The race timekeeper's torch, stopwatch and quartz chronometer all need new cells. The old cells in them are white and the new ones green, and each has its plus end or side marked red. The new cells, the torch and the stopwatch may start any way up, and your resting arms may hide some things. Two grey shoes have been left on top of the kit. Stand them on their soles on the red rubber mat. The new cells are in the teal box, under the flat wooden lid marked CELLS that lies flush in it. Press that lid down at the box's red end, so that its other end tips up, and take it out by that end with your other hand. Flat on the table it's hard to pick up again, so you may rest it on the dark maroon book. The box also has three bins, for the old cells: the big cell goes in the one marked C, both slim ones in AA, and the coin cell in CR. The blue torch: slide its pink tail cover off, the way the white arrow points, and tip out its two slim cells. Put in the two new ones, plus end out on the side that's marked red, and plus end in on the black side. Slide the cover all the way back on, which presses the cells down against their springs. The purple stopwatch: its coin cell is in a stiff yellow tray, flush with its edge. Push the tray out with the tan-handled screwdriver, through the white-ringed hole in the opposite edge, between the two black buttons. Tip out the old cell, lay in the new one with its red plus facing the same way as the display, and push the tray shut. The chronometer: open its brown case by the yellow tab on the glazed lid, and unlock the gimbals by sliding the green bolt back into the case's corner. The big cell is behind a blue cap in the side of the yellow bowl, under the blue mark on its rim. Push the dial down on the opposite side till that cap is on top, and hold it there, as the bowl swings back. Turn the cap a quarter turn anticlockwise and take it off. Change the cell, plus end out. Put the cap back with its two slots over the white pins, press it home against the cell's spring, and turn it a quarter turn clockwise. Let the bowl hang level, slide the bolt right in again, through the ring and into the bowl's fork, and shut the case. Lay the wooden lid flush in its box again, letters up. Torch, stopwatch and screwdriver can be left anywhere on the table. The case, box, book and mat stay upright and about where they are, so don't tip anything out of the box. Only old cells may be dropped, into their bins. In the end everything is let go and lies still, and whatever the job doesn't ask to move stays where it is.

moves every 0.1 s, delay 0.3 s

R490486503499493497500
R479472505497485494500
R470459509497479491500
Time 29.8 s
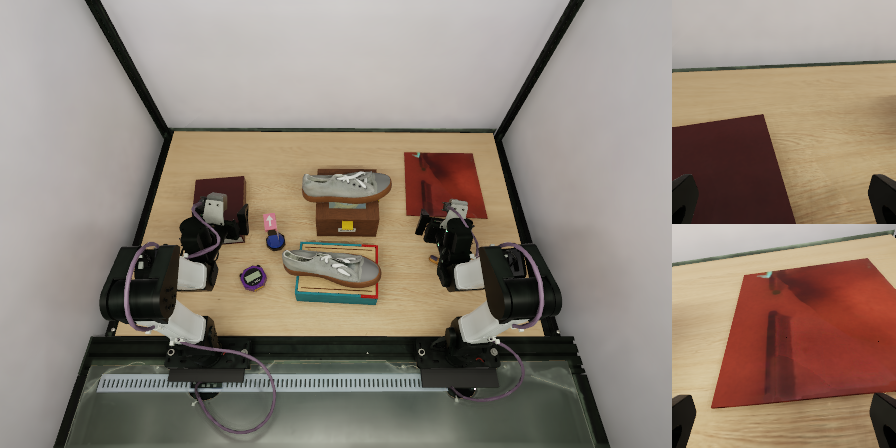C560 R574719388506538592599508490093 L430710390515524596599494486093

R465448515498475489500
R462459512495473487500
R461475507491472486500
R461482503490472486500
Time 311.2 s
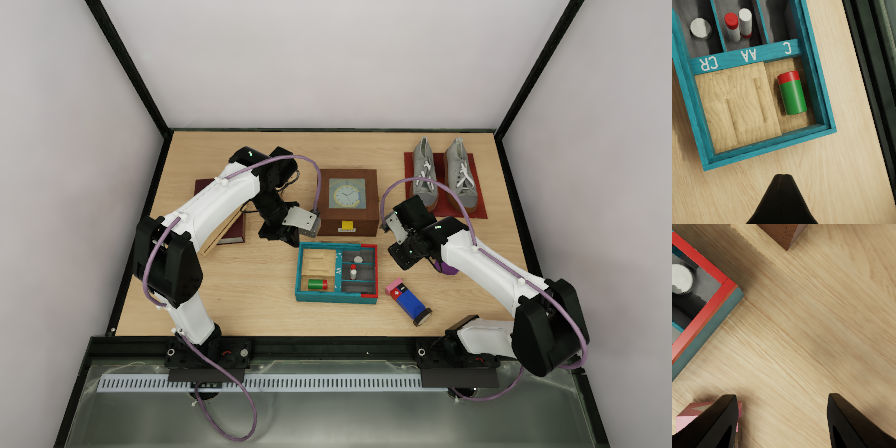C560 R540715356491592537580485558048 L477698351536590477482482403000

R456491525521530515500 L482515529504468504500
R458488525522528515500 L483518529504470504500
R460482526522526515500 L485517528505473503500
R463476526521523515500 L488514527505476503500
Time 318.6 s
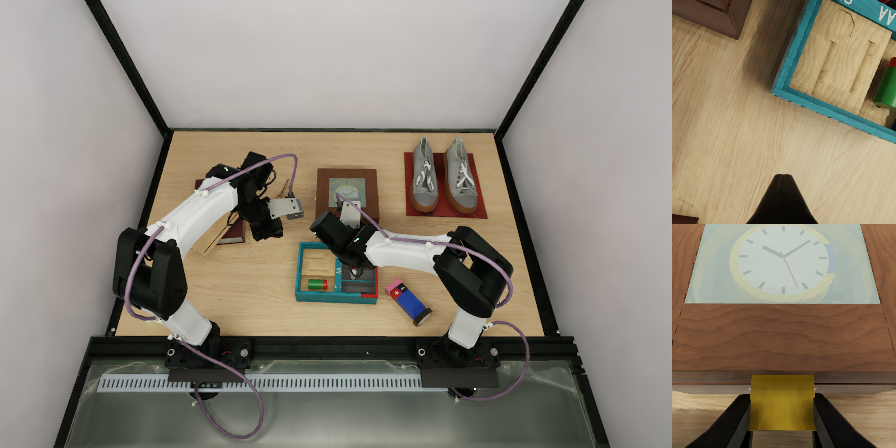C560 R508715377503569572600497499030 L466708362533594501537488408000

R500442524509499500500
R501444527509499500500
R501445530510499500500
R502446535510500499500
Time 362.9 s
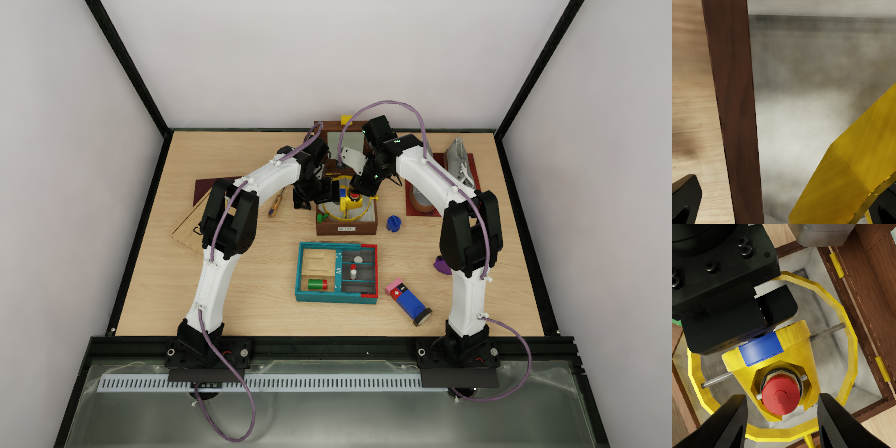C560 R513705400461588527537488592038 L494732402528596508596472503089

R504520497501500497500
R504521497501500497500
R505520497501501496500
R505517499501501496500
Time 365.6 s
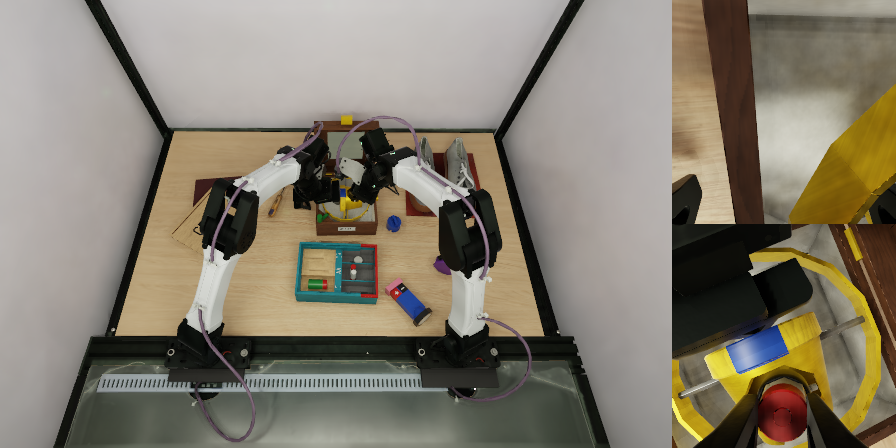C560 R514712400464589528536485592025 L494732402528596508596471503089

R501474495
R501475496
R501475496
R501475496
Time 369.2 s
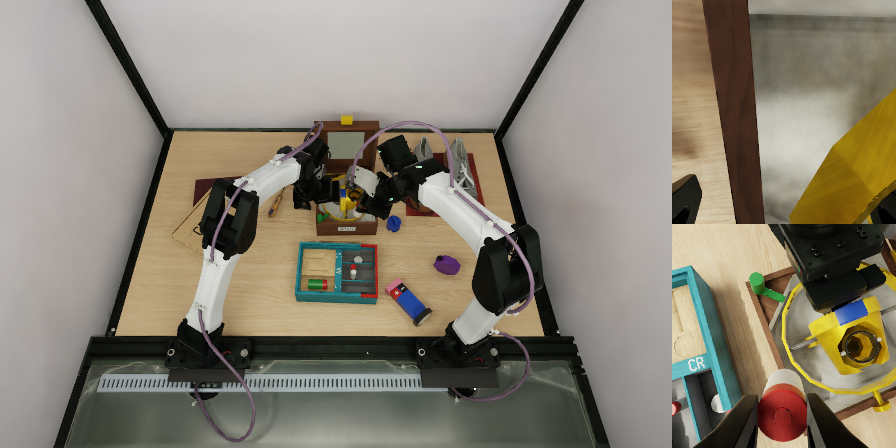C560 R516695376450583524534493594025 L494732402528596508596471503089

R499499462500497511490
R498505462500497511490
R500513454498496512490
R500509463499496510490
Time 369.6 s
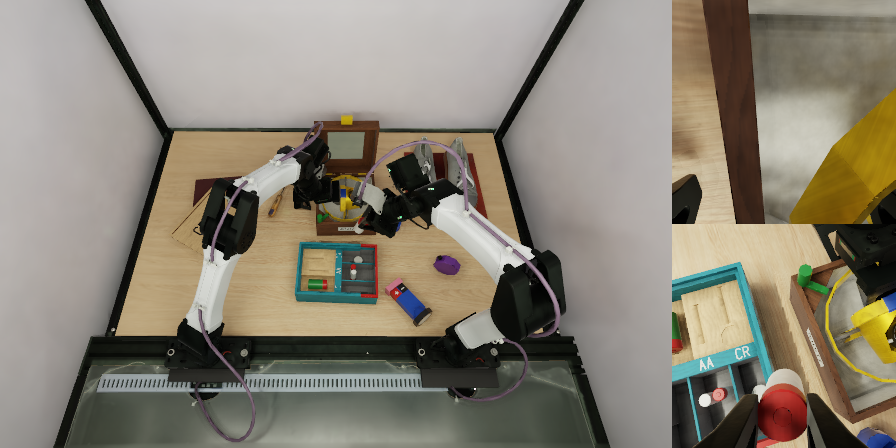C560 R517695364442578522532497595025 L494732402528596508596471503089

R499509467500497510490
R499513467500497511490
R500521460499496511490
R500516467499497509490
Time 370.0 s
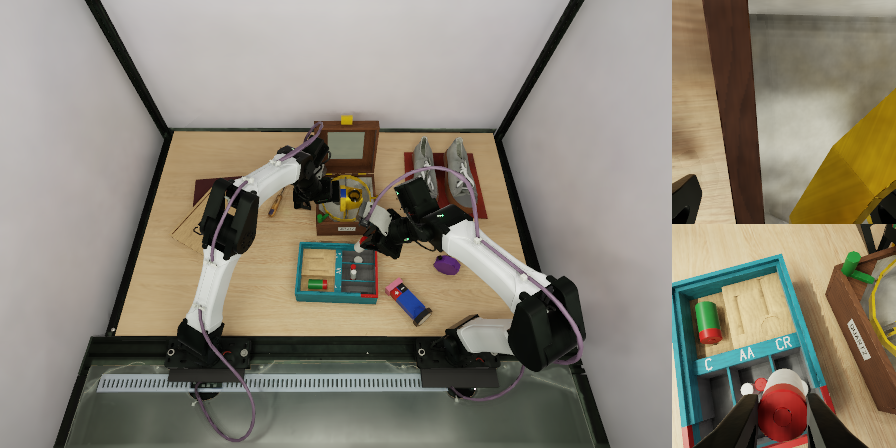C560 R518699352435574519530502595025 L494732402528596508596471503089

R498516471500497510490
R498519472500497510490
R500528467499497510490
R500534474499498508490
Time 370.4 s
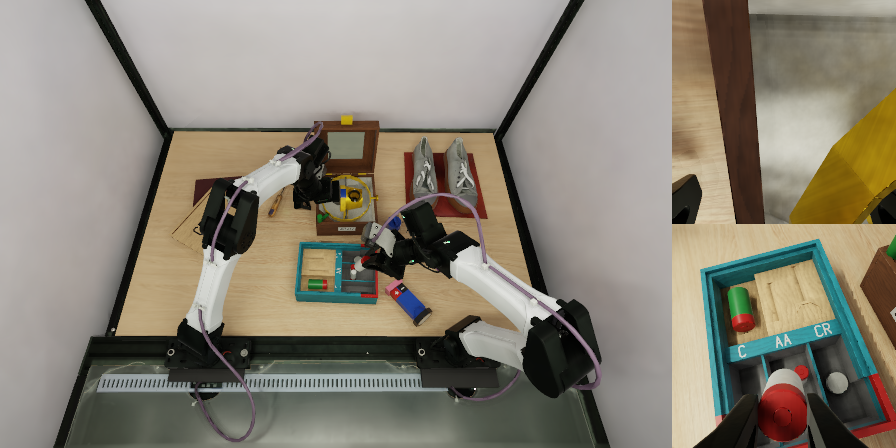C560 R519706341429568516527506596025 L494732402528596508596471503089

R497536486501498507490
R496524496502499505490
R496512500503499504490
R496500501503499504517
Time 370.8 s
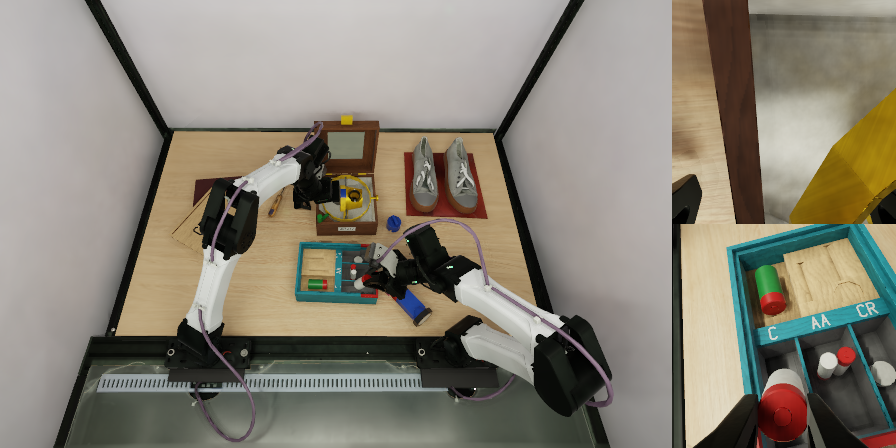C560 R520716333425565513525510596025 L494732402528596508596471503089

R497499500503499503517
R499502497501499502516
R501504496
R502506495
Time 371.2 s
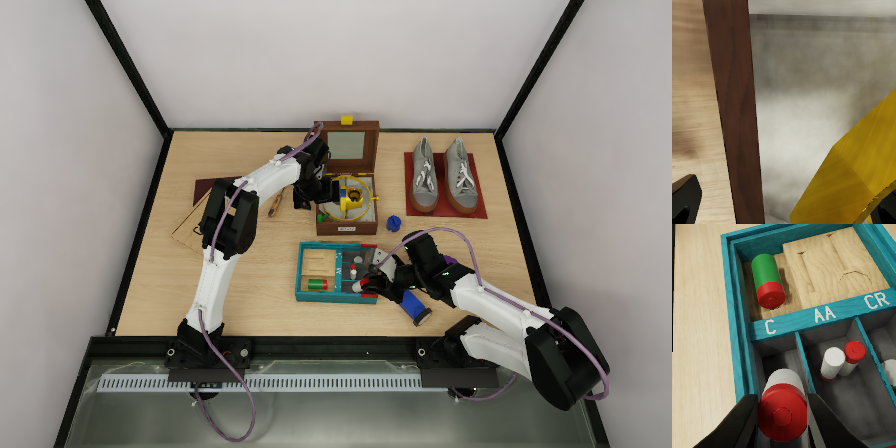C560 R519718334423563515525507597041 L494732402528596508596471503089

R502505495
R492491499497497495495
R482477503494494491495
R471477507491490486494
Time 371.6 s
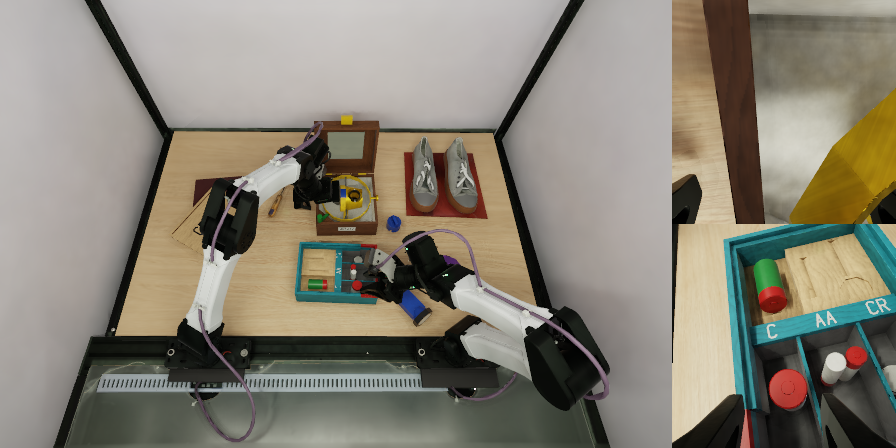C560 R519719333423562514524508597041 L494732402528596508596471503089

R466486513489490481500
R471507509488490477500
R478519504488490476500
R486518503491492480500
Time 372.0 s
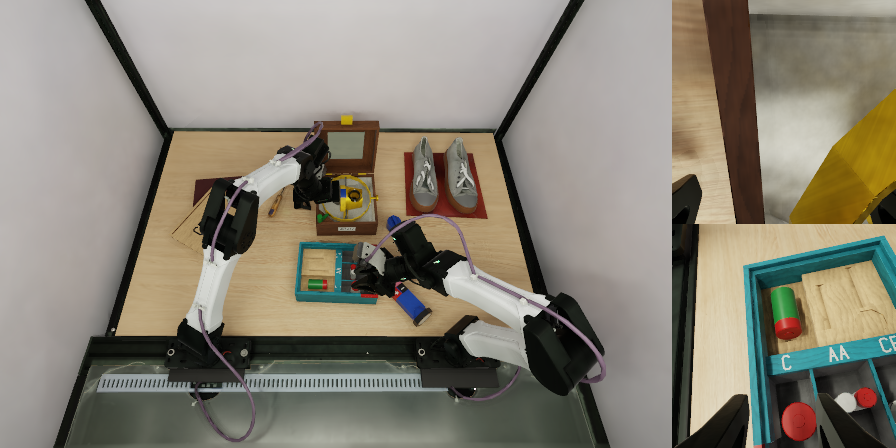C560 R509710335425567503515512598035 L494732402528596508596471503089

R491515503493493483500
R494512503495494486500
R495510503497495488500
R497509502498495489500
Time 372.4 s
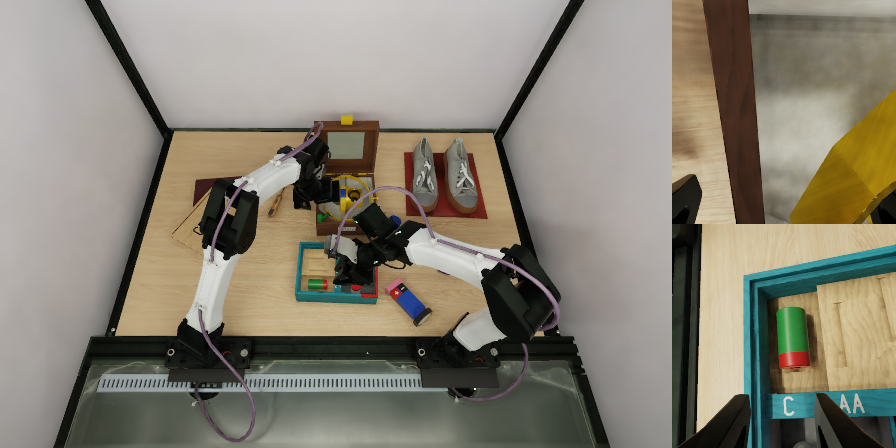C560 R500715337438578487508522597035 L494732402528596508596471503089

R498508502498496490500
R498507503498496491500
R498507503498496492500
R498507503499496492500
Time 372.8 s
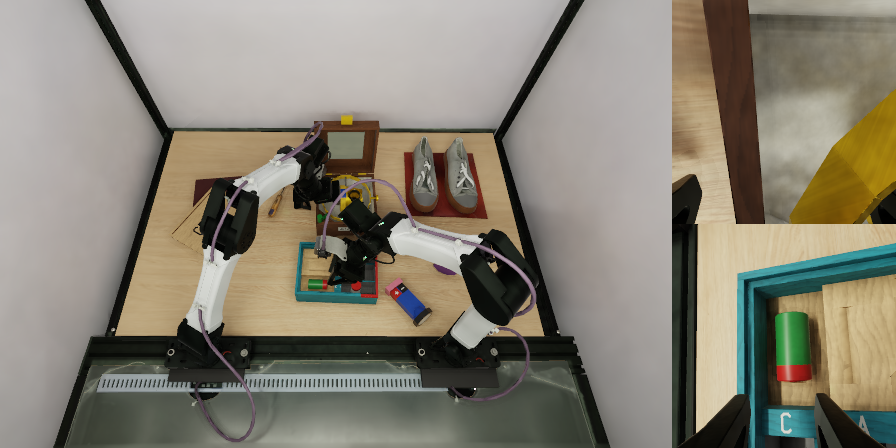C560 R497718337445581481506526596035 L494732402528596508596471503089

R499506502499496492500
R501504502500497493500
R503502502500498494500
R505502502501499495500
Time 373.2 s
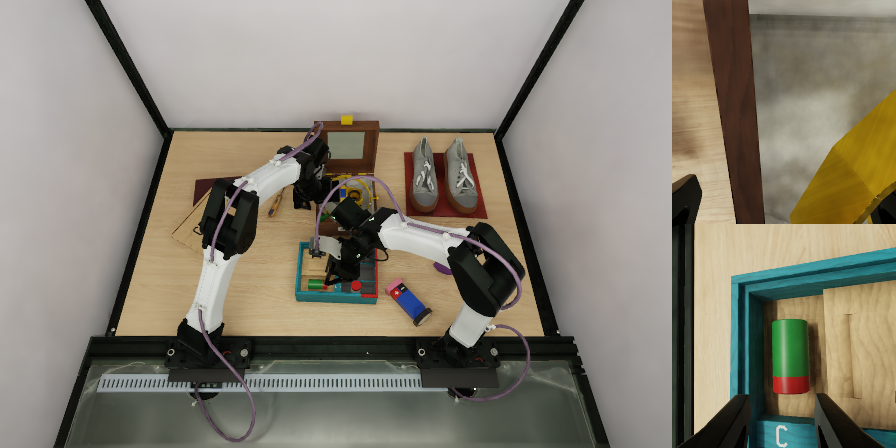C560 R495719338448583478504528596035 L494732402528596508596471503089

R504501502501499496500
R504501503501499496500
R503501502501499496500
R503501501500499497500
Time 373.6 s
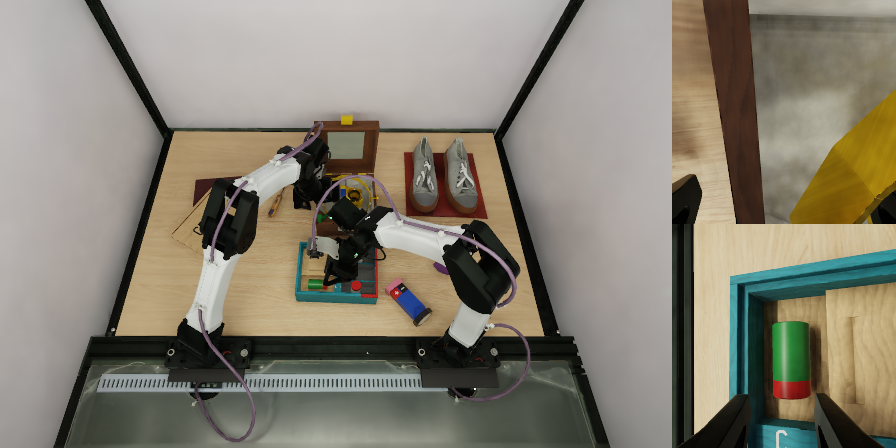C560 R495720338450584477504529596035 L494732402528596508596471503089

R503502500
R502502499
hold
hold
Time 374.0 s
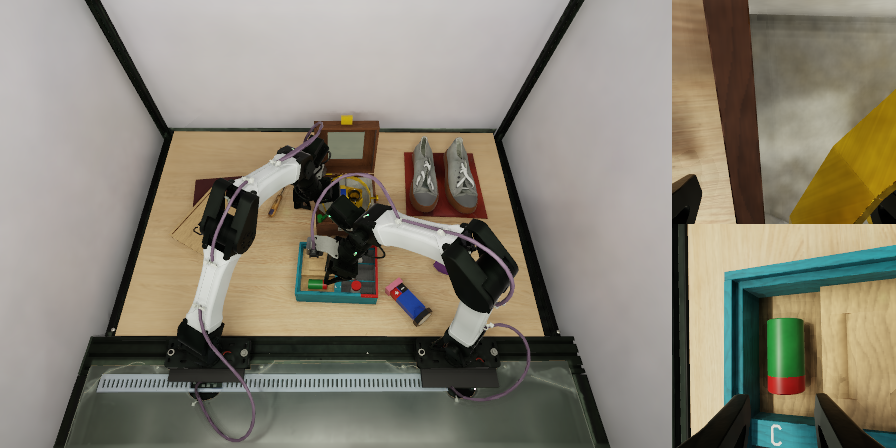C560 R496720338453585477504528596035 L494732402528596508596471503089

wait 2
R497503500
R495506499
R493508499
R493506499
R494507500501500501500
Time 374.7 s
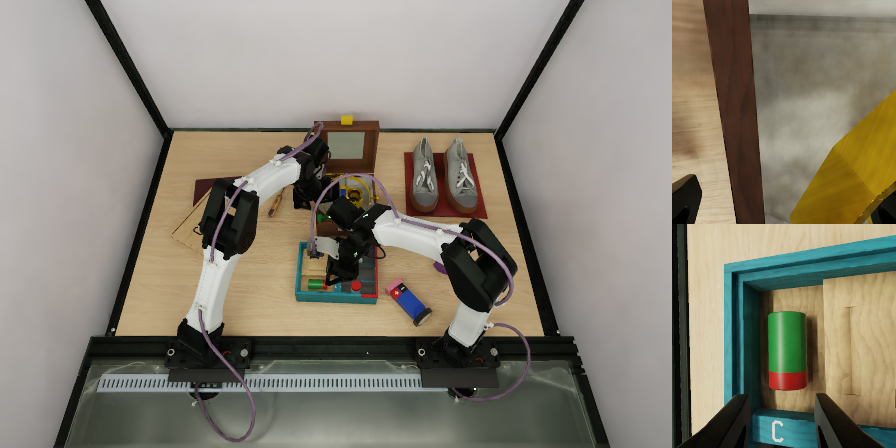C560 R496720338454586477504528596035 L494732402528596508596471503089

R494507500
R494509500
R494510499
R496508499
